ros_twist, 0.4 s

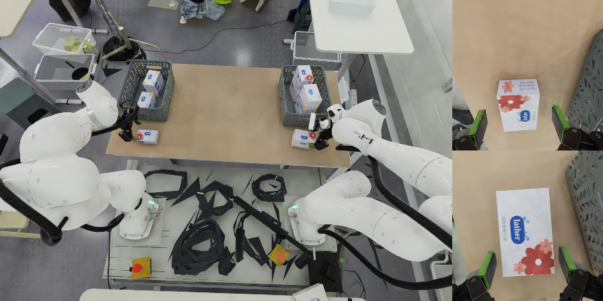R 320 -410 53, 8 41 -91, 98 -19 0, 78. L 322 424 57, -1 -24 -97, 100 -4 0, 81. Camera -221 -24 1069, 42 2 -91, 4 -100 0

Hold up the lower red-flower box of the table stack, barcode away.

right_twist: {linear: {x: 0.001, y: 0.004, z: 0.030}, angular: {x: -0.01, y: -0.02, z: 0.00}}
right_gripper: {position: 0.019}
left_twist: {linear: {x: 0.009, y: -0.040, z: 0.188}, angular: {x: 0.00, y: -0.25, z: -0.02}}
left_gripper: {position: 0.082}
